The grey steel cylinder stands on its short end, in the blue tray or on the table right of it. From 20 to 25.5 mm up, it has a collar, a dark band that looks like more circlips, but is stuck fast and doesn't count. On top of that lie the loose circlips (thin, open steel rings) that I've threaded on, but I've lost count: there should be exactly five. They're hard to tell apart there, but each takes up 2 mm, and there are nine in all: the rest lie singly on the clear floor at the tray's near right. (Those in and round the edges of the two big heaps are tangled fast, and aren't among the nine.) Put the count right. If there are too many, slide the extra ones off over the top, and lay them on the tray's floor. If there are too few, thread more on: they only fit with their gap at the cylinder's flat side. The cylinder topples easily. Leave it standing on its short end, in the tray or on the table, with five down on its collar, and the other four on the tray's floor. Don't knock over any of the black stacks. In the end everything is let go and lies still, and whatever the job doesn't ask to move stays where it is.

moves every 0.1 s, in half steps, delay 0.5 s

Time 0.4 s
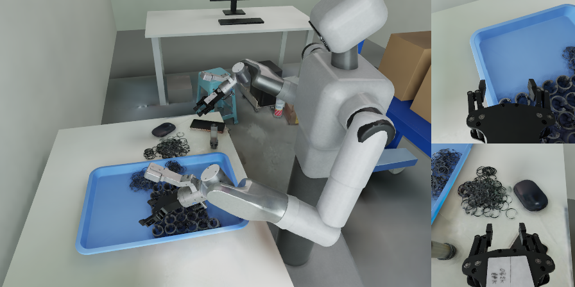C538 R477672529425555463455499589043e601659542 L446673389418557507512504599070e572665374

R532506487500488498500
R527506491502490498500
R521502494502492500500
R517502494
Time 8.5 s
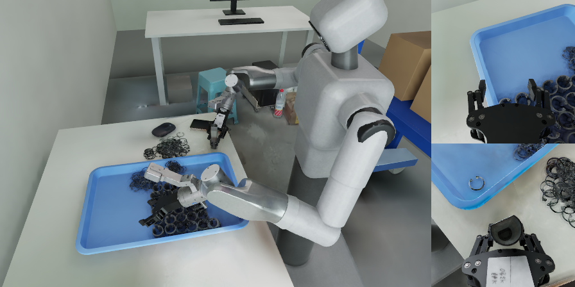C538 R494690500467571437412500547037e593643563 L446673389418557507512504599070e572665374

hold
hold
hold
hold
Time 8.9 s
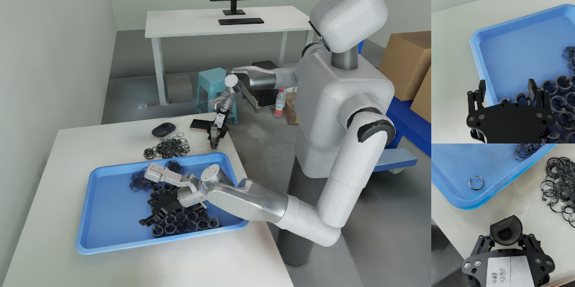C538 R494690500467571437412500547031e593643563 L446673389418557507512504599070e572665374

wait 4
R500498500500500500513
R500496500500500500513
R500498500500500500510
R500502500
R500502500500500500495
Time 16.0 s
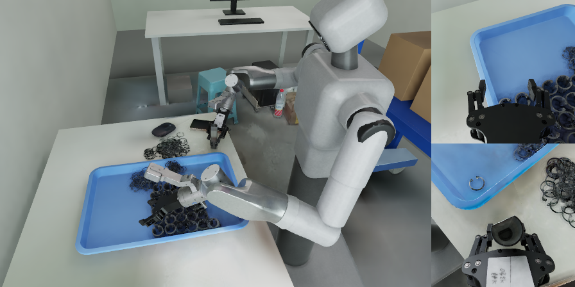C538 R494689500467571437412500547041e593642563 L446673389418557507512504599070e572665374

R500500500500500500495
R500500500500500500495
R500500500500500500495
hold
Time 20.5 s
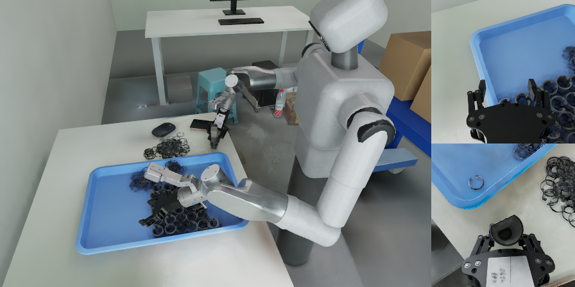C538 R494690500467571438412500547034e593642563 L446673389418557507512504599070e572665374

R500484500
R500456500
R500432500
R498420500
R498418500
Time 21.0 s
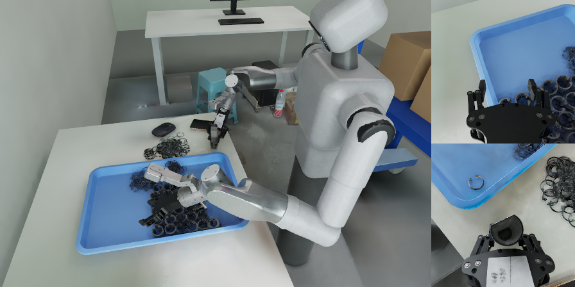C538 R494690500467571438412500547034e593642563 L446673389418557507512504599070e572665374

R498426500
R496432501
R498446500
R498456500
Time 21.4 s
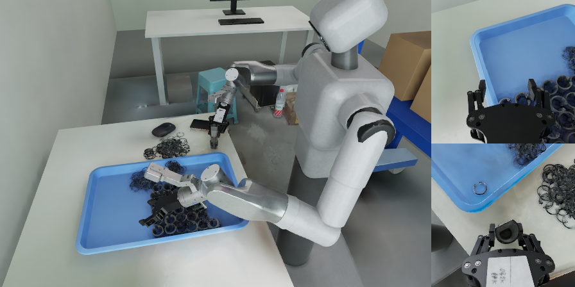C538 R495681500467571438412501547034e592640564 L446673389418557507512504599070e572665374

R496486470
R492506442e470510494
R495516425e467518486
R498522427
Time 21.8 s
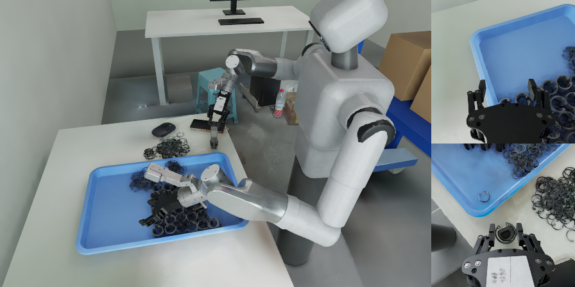C538 R495669500467571438412501547034e590637567 L446673389418557507512504599070e572665374

R496530429
R496534431
R497536433
R497540435
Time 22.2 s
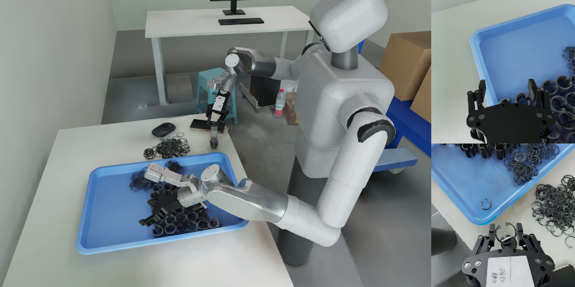C538 R493666493466571438412500548034e585638566 L446673389418557507512504599070e572665374

R496544438
R496548440
R496550442
R499548443
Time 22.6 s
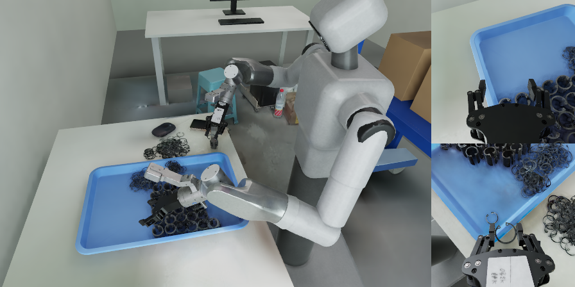C538 R492672480466571438412499548034e580644561 L446673389418557507512504599070e572665374

R499528465
R501526475
R496532478
R501536473
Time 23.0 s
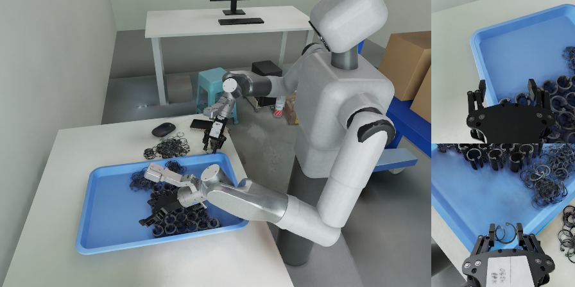C538 R491680470466571438412499548034e577651555 L446673389418557507512504599070e572665374

R500530480
R501524484e497502495
R500520488
R500514490
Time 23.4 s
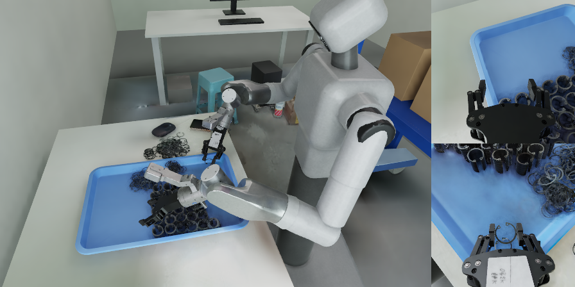C538 R490687463466571438412499547034e575655549 L446673389418557507512504599070e572665374

R499508494
R499508496
R500512498
R502514498
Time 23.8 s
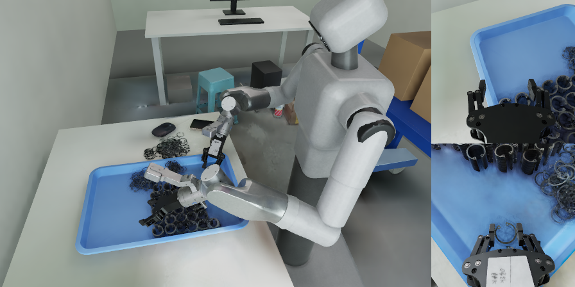C538 R490694458466571438412500547034e575657547 L446673389418557507512504599070e572665374

R502514498
R500508500
hold
hold
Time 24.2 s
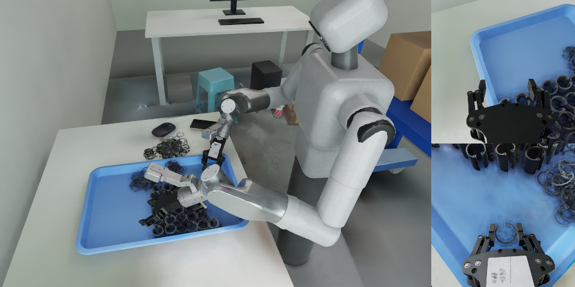C538 R490696457467571438412500547034e575657546 L446673389418557507512504599070e572665374

hold
R502500500500500500514
R502500500500500500508
R500500500500500500505
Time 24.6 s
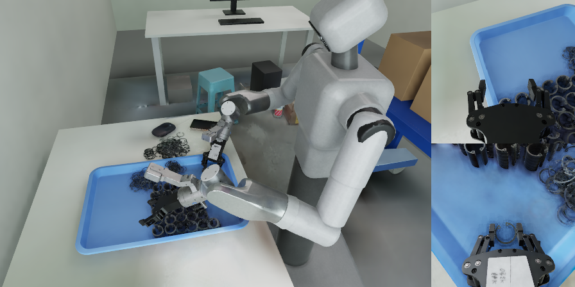C538 R490698457467571438412500547034e575657546 L446673389418557507512504599070e572665374

hold
hold
hold
R500490500
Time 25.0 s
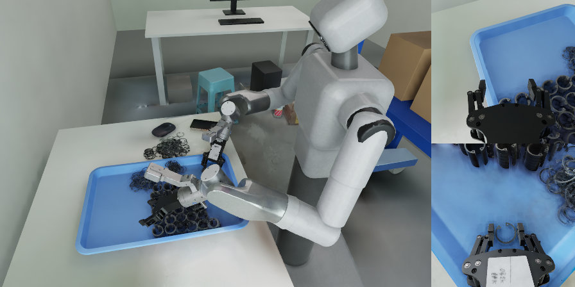C538 R490698457467571438412500547040e575657546 L446673389418557507512504599070e572665374

R500482500
R495446515500500500505
R492418530500500500505
R486408552
R491418565
R494432581
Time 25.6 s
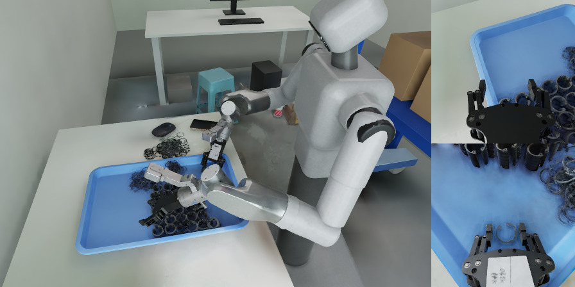C538 R490697457467571438412500547043e575657546 L446673389418557507512504599070e572665374

R497440586
R503462585
R506478578
R510488567
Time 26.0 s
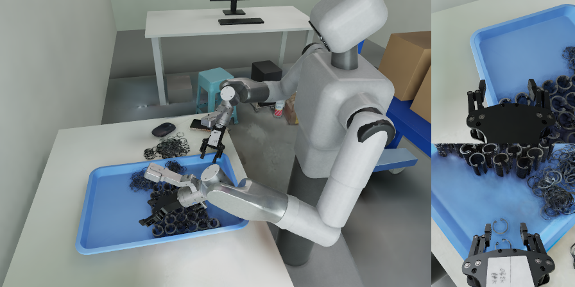C538 R490683464467571438412501547047e574652551 L446673389418557507512504599070e572665374

R513500567
R518512570
R520518567
R522530561
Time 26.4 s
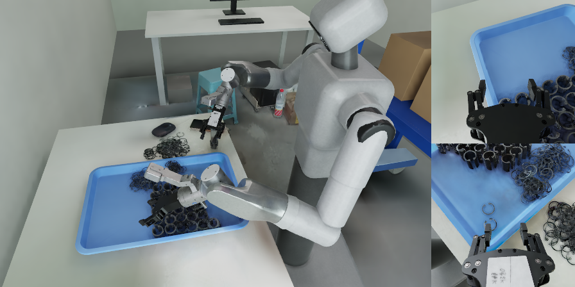C538 R489673480467571438412500547047e577644561 L446673389418557507512504599070e572665374

R524540558
R525544552
R517550533
R511552514
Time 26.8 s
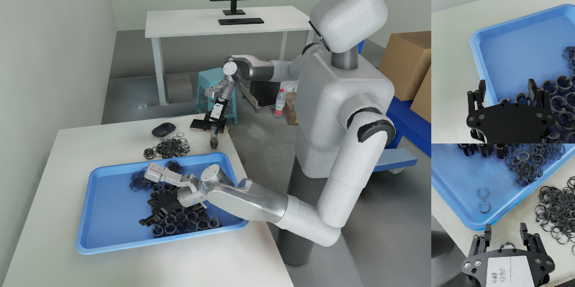C538 R492672493466571438412499547047e585637567 L446673389418557507512504599070e572665374

R509546504
R508538500
R504522501
R498512492
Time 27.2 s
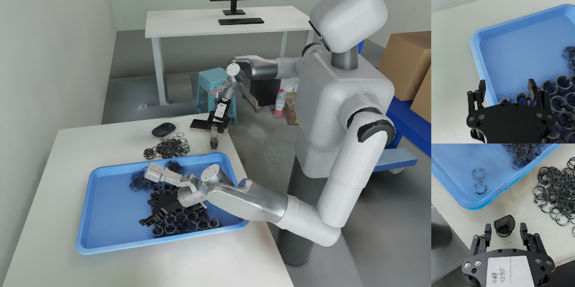C538 R496679503466571438412499547047e593634568 L446673389418557507512504599070e572665374

R493506485
R492504481
R493502485
R493504487
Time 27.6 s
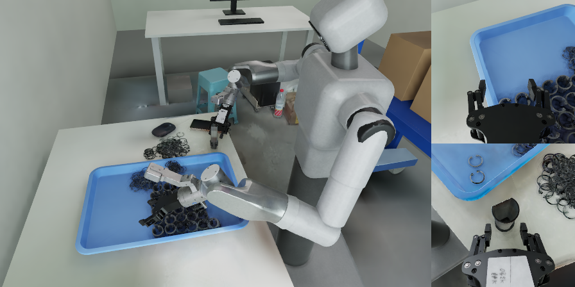C538 R497687505466571438412499547047e595635567 L446673389418557507512504599070e572665374

R496504491
R496504491
R496506491
R497506495
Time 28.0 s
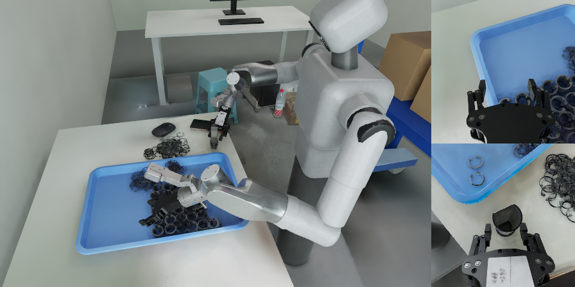C538 R496688503467571438412500547047e594636567 L446673389418557507512504599070e572665374

hold
hold
hold
hold
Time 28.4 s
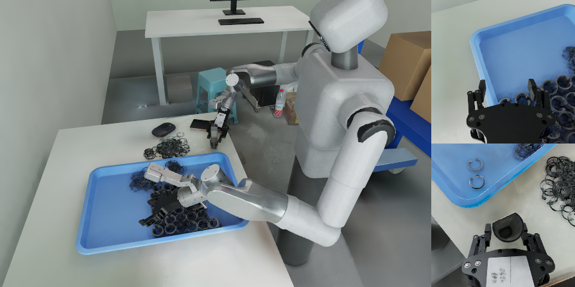C538 R495689501467571438412500547047e592638566 L446673389418557507512504599070e572665374

R500502498500500500495
R500506500500500500495
R500504500500500500495
R500502500500500500495
R500500500500500500495
R500500500500500500495
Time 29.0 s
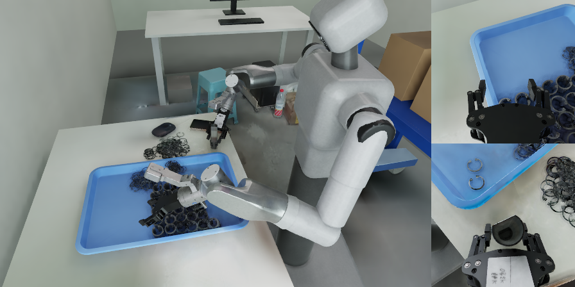C538 R494690500467571438412500547047e592638566 L446673389418557507512504599070e572665374

R500500500500500500495
R500500500500500500495
R500500500500500500495
R500500500500500500495
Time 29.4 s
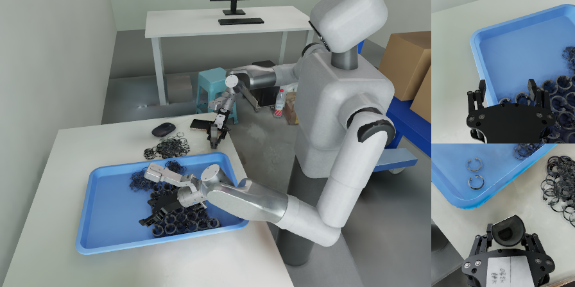C538 R494690500467571438412500547040e592639566 L446673389418557507512504599070e572665374

R500500500500500500495
R500500500500500500495
R500500500500500500495
R500500500500500500508
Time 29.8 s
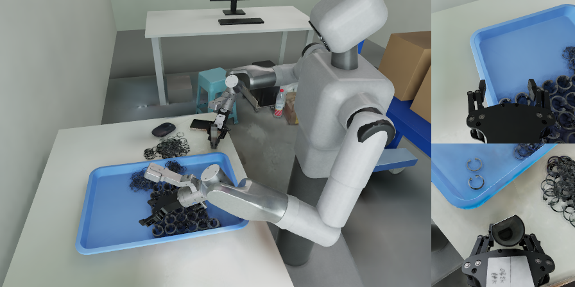C538 R494690500467571438412500547035e592639566 L446673389418557507512504599070e572665374

hold
hold
hold
R500492500
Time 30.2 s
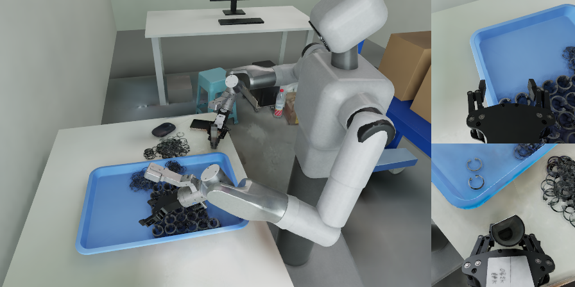C538 R494690500467571438412500547034e592639566 L446673389418557507512504599070e572665374

R500484500
R500454500
R500430500
R498418500
R498418500
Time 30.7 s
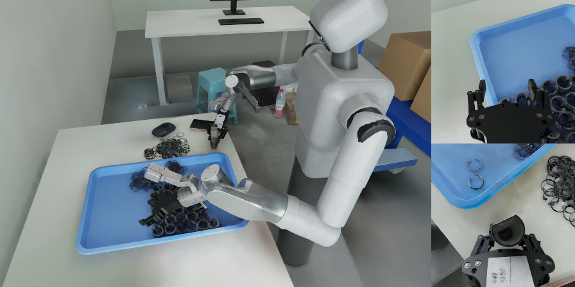C538 R494690500467571438412500547034e592638566 L446673389418557507512504599070e572665374

R498426500
R498432500
R500448500
R500458500
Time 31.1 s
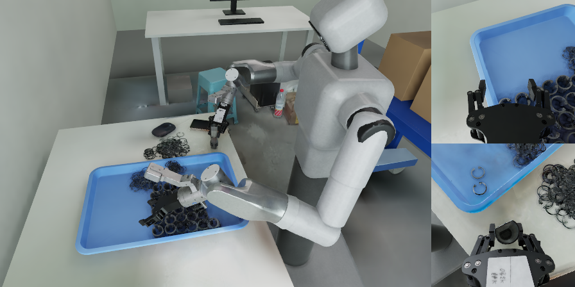C538 R495683500467571438412501548034e591636567 L446673389418557507512504599070e572665374

R489486474500504500500
R477506447500508500500
R477516427498506500500
R476520429498506502500
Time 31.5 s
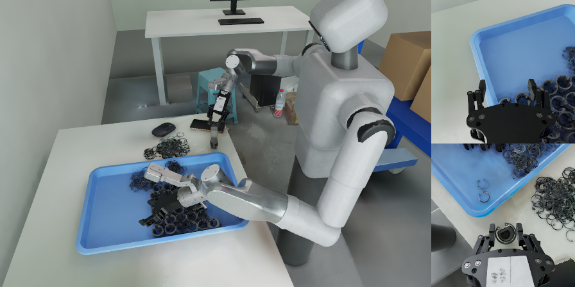C538 R495667500467571438412500547034e589633569 L446673389418557507512504599070e572665374

R476526431498508500500
R478532433498508500500
R487518458
R490522459498504498500
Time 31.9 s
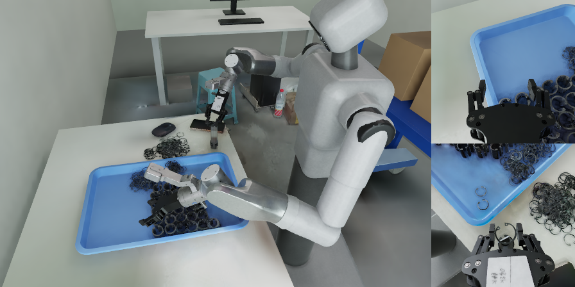C538 R492666496465572440414500551034e585634568 L446673389418557507512504599070e572665374

R479534455500508500500
R481544438498508498500e477536458
R490526461e485516478
R493530465498504498500
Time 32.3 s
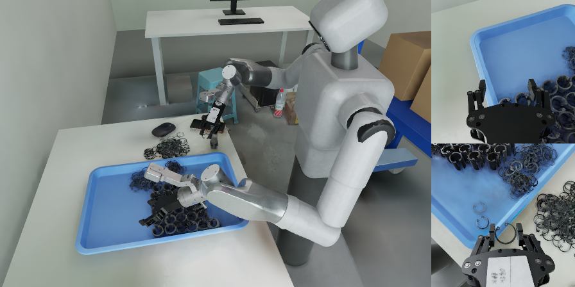C538 R487672482460571442417499556033e578645560 L446673389418557507512504599070e572665374

R484542460500508500500
R485552446500508498500
R492530463
R494528473498504498500
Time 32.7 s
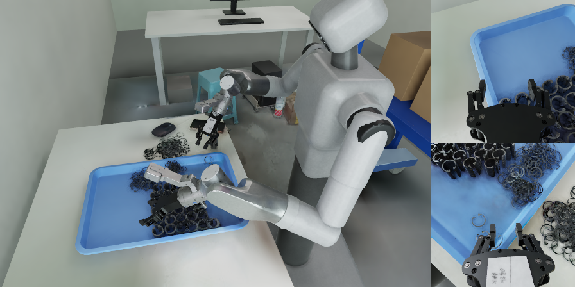C538 R483678473457571444420500561032e574652553 L446673389418557507512504599070e572665374

R490534480
R497538476500504498500e500510482
R496530482
R497524484500504500500
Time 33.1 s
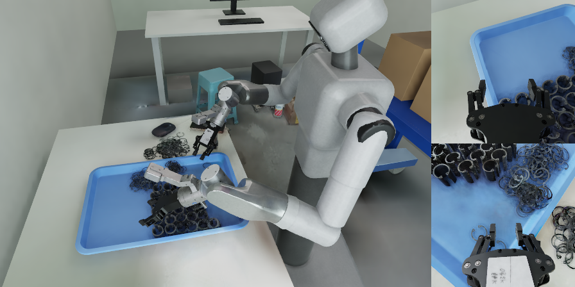C538 R480686466454571446424500564032e573657546 L446673389418557507512504599070e572665374

R496518489
R500516488
R500512492
R499512496
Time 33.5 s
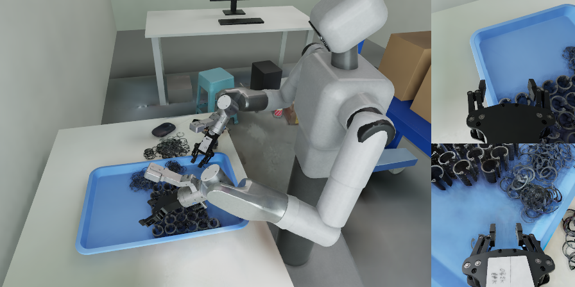C538 R478692462453571448426500567032e573659541 L446673389418557507512504599070e572665374

R500512498
R502516500
R502514500
R502508500e498494509
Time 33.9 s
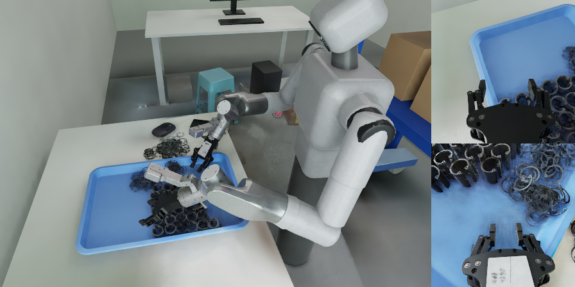C538 R477695460451571449427499568032e573661539 L446673389418557507512504599070e572665374

Re498494509
hold
hold
hold
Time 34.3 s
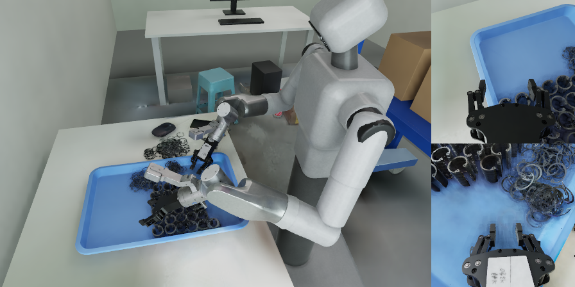C538 R477697459451571448427499568032e573661539 L446673389418557507512504599070e572665374

R501464504502484498514
R501426506505468497510
R487400517509464502506
R489402516509462502500
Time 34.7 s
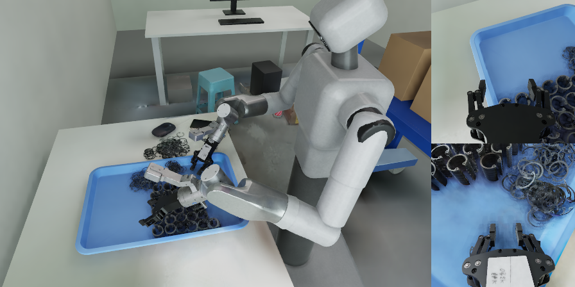C538 R477698459451571449427500568032e572660540 L446673389418557507512504599070e572665374

R490404522509462502500
R489404527509464502500
R493408534509464502500
R495410538509464502500
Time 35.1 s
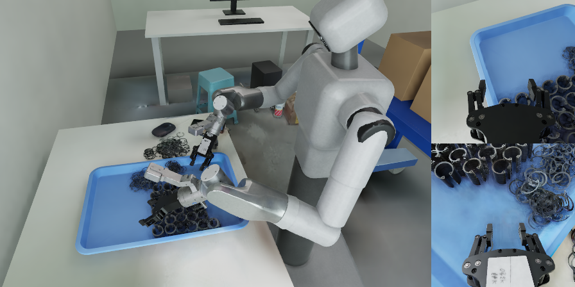C538 R479690459462573443417501556042e565654545 L446673389418557507512504599070e572665374

R510470539511464502500
R523526534509464502500
R525540522506480499500
R516544511506482499500e495480507
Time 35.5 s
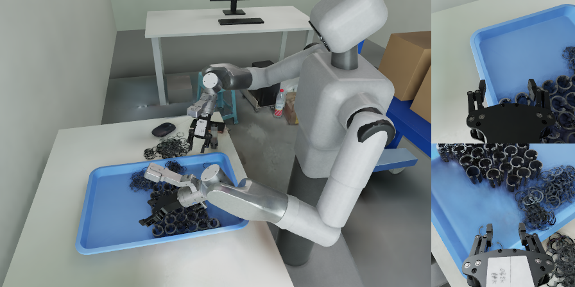C538 R479673462477575438406499534042e552640553 L446673389418557507512504599070e572665374

R519560504506474499500e485482499
R516560507505478497500
R515560501505476497500
R516560497506474499500
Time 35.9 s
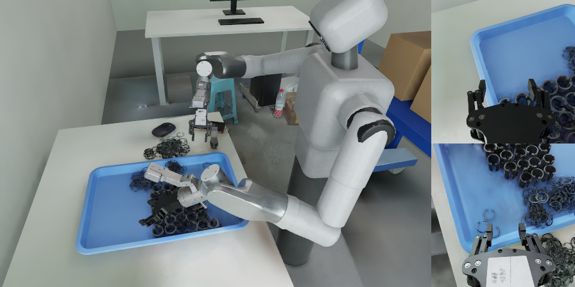C538 R482667469494579439400497506042e547628558 L446673389418557507512504599070e572665374

R516556497506478499500e478492484
R508532498502488498500e483482495
R502524500502490500500
R502526500502488500500
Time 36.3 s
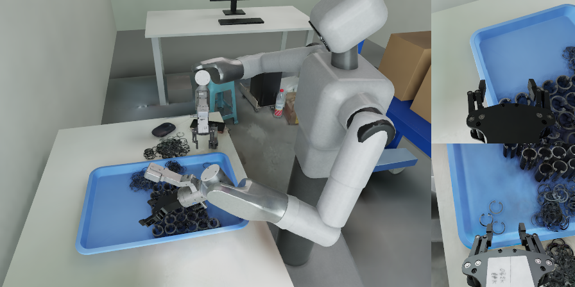C538 R485676470503581441400498492042e546626558 L446673389418557507512504599070e572665374

R505528497504488499500
R504524497502490500500
R504518497502492500500e484482493
R504516499502494500500e483476497
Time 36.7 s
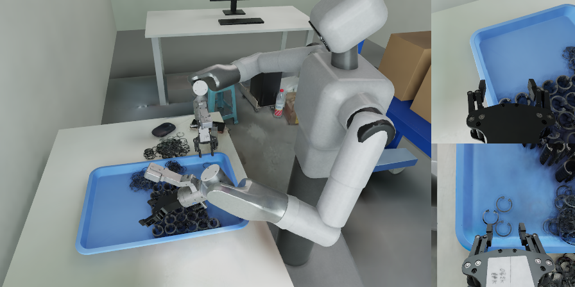C538 R488687470513582445403499476042e542625555 L446673389418557507512504599070e572665374

R500512502502494500500
R500512500502494500500
R502514498
R502512498500496500500
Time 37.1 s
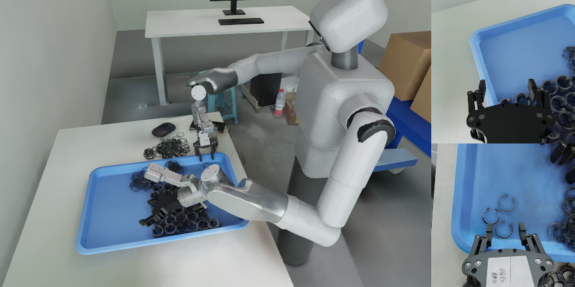C538 R489692470517583447405499468042e540625553 L446673389418557507512504599070e572665374

R502506498e491484498
Re492484500
hold
hold
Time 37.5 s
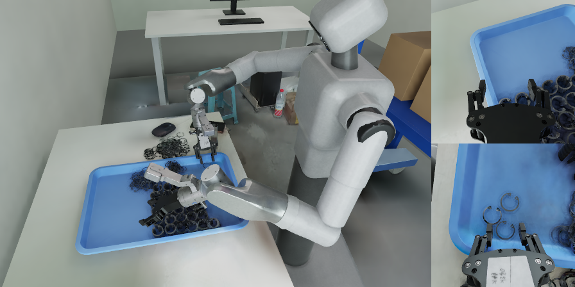C538 R489695470519584449407500464042e538623552 L446673389418557507512504599070e572665374

hold
hold
R498512502
R498524502
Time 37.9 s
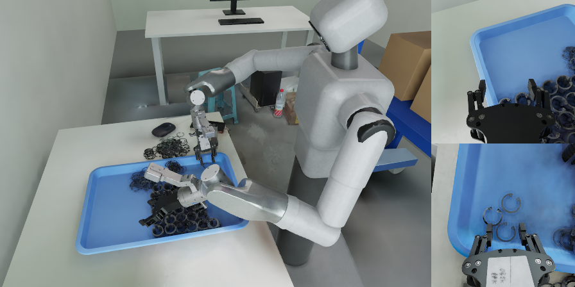C538 R490696470520584449407500463042e536621551 L446673389418557507512504599070e572665374

R500522502
R502514500
R500510498e491486496
R502510498e489484496
R500508502
R498504502502500500495
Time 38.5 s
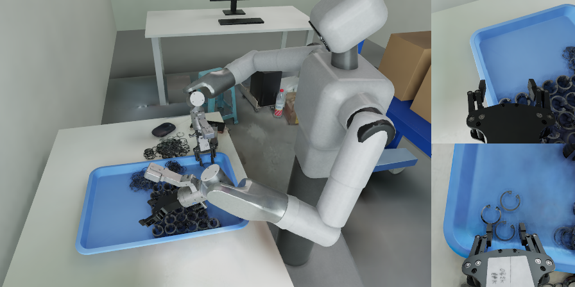C538 R489698470520584449407500463042e536622551 L446673389418557507512504599070e572665374

R498504502502500500495
R500504502502500500494
R500504502500500500494
R500504502500500500494
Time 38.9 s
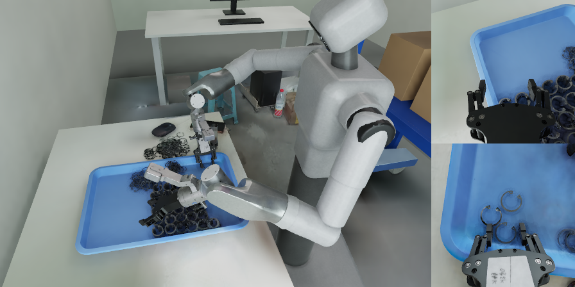C538 R489700470520584449407500463042e535621551 L446673389418557507512504599070e572665374

R500504502500500500494
R502504502502500500494
R502504502502500500495
R500504502500500500495
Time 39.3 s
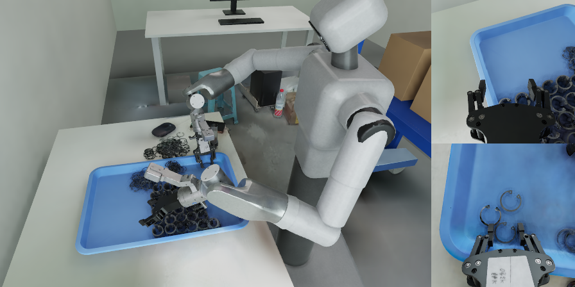C538 R489700470520584449407500463037e535620550 L446673389418557507512504599070e572665374

R500490502500500500507
R502476502
R500478500
R497486496
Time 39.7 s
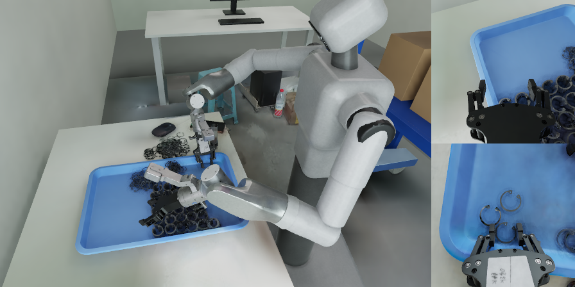C538 R489700470520584449407500463034e535620550 L446673389418557507512504599070e572665374

R499492496
R499494496
R499494496
R500496498
